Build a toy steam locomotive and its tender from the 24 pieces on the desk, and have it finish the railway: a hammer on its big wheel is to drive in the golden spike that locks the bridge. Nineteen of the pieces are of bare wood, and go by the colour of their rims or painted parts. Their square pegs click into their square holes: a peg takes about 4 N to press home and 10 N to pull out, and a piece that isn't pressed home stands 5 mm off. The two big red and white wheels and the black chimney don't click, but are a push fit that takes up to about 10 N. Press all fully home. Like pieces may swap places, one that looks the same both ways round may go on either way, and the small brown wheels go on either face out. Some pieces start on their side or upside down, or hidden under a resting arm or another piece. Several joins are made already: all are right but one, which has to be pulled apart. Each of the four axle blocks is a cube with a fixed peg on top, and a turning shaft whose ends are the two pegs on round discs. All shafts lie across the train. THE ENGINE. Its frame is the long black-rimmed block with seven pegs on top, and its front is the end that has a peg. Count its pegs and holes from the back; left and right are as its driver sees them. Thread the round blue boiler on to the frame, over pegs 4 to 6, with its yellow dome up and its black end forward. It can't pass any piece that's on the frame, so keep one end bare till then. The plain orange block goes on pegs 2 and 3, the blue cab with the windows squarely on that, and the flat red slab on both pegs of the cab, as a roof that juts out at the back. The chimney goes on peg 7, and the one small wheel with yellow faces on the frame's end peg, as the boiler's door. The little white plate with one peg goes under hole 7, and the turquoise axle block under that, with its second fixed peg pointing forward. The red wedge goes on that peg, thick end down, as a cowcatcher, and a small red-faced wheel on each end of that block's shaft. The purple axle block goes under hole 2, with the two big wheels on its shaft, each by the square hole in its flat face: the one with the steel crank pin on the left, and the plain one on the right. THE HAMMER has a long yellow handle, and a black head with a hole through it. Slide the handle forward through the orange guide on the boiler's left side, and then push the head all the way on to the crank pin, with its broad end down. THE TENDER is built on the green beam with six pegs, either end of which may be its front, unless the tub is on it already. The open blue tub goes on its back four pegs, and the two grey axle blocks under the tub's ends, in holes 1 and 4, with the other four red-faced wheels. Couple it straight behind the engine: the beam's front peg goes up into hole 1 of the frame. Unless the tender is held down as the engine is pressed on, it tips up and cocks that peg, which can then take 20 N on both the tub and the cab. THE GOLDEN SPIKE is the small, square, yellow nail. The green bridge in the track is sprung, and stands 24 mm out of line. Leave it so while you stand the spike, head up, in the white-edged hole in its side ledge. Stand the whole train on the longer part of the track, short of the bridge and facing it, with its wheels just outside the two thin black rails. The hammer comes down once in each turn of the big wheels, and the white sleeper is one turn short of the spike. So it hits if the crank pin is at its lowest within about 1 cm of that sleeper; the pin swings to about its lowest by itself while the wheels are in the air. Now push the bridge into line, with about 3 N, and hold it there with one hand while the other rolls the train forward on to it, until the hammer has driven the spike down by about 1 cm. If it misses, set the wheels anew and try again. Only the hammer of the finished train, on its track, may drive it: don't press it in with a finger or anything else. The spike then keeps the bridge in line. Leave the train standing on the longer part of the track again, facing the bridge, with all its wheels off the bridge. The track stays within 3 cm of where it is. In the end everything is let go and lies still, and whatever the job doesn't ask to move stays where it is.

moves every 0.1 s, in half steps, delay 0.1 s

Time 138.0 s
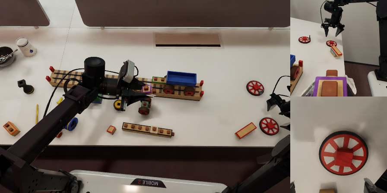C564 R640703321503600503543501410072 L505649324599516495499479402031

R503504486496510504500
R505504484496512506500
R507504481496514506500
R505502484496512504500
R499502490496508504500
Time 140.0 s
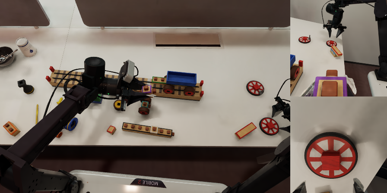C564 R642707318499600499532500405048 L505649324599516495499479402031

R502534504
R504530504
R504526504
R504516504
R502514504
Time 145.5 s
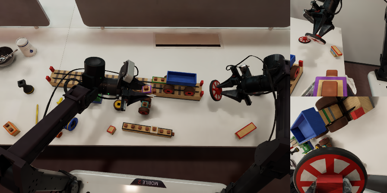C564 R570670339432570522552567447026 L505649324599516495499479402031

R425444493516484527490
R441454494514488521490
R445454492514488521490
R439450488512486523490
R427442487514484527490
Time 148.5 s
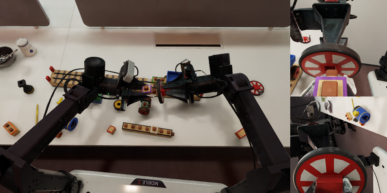C564 R515647326403525498525594477026 L505649324599516495499479402031

R500484496504496504490
R500482494504496504490
R500486494504498504490
R500494496
R500494498
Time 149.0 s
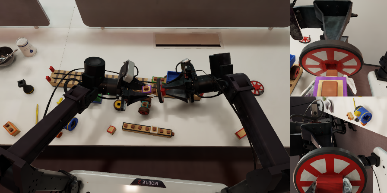C564 R515645326403524498524595479026 L505649324599516495499479402031

R500496498
hold
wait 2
R498498500496500502490
R496498500492500503490
R492500501494500500490
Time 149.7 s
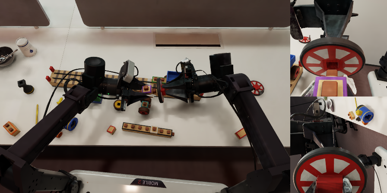C564 R515645326403523497523595478026 L505649324599516495499479402031

R490504499494500500490
R492506501
R496504502
hold
hold
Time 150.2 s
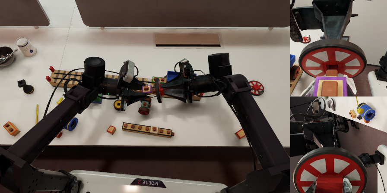C564 R514645325403522496522594475026 L505649324599516495499479402031

hold
R500504500496502498490
R500504500492502499490
R496504500492502499490
R494504500
R492504503
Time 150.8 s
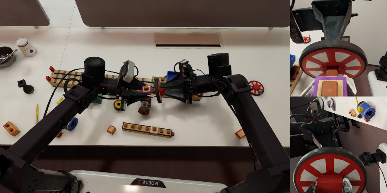C564 R513645325403522496522593472026 L505649324599516495499479402031

R492504503
R490506503
R486508501
R480510497 L504494496502504498490
R473512494500498498490 L509490491504506496490
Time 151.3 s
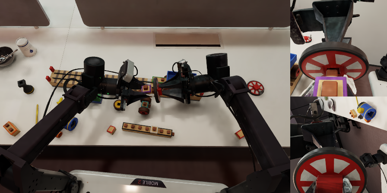C564 R512645326402522497522593471026 L505649325599517496500479402031

R475510494 L509488489506506496490
R475510488498494500490 L513484485508508495490
R473512484496492500490 L517480481508510493490
R473510484496492500490 L517480479508512493490
R473510482496490500490 L517478479510512493490
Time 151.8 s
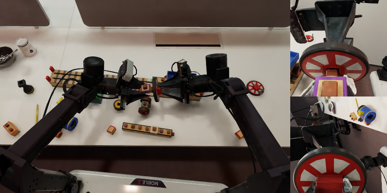C564 R511646327403522499522593471026 L504650326598517498502479402031

R473510482498490500490 L517478479510512493490
R473510482498490500490 L517478479508512493490
R477508484498492500490 L515482481506510494490
R483504487500494500490 L511486483504508496490
R485502489 L507490487504506496490
R489500491500496500490 L505494490502506498490
R489502491 L505494490502506498490
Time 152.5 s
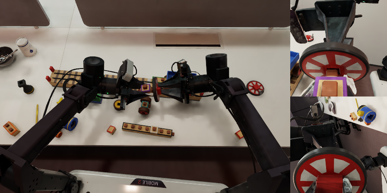C564 R511646327403522499522593471026 L504649326598518498502479402031

R487502491 L505494490502506498490
R487502491 L505494490502506498490
R489502491 L507494489502506498490
R489502491 L507494489502506496490
R487502491 L507494489502506496490
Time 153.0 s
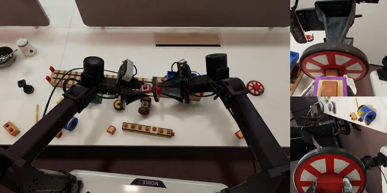C564 R511646327403522499522593471026 L504649326598518498502479402031

R489502493 L505494490502506496490
R489502491 L505494490
R489502491 L505494490
R489502491 L505494490
R489502491 L505494490
R489502491 L505494490
R489502493 L505494490
R494502494 L504496494500502498490
R498502498500500500490 L502500500
R500502500 L500500502500500500490
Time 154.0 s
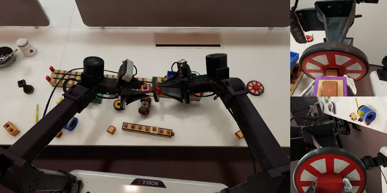C564 R511646327403522499522593471026 L504649326598517498501479402031

R502500500
R506500500
R510498499
R512498499
R510498501
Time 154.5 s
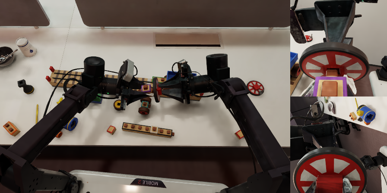C564 R512646326403523499522593471026 L505649325598517497501479402031

R506500504 L498502502
R506500506
R506500506
R504500506
R502500504
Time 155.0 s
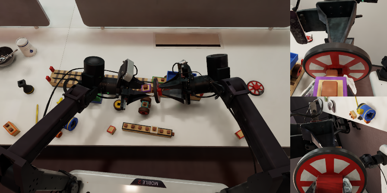C564 R512645326403522498522593471026 L505649326598517497501479402031

hold
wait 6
R502502504498496500490
R503502508494492502490
R502506506494494502490
R502504498
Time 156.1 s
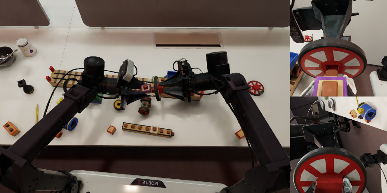C564 R513646327402522496522593470026 L505649326598517497501479402031

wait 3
R500500498
hold
R498500498
R494502498
R492502499
R492502501
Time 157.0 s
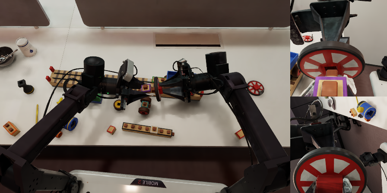C564 R513646328402521495521593469026 L505649326598517497501479402031

R488502499
R486502501
R482506499500500498490 L502496498502502498490
R478508498 L506492494504504498490
R480506495 L507492491504504498490
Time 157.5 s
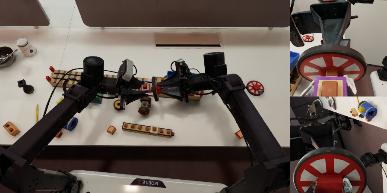C564 R511646328402520495521593469026 L504650326598517498502479402031

R479508491500496498490 L511488489506506496490
R477510490500494498490 L513484487506508496490
R477508488500494498490 L515484485506508496490
R477508488498494498490 L515484485506508496490
R477508488498494498490 L515484485506508496490
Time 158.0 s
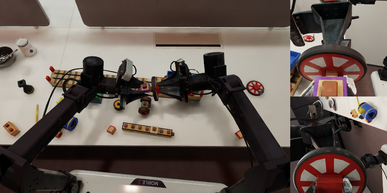C564 R511647328402521496521593470026 L504650327598517499502479402031

R477508488498494498490 L515484485506508496490
R481506491 L511488487504506498490
R487504493500496500490 L507492491
R492502495502498500490 L504496494500504500490
R494500496 L504498494500502500490
R494500498 L504496494
R492500497 L504496496
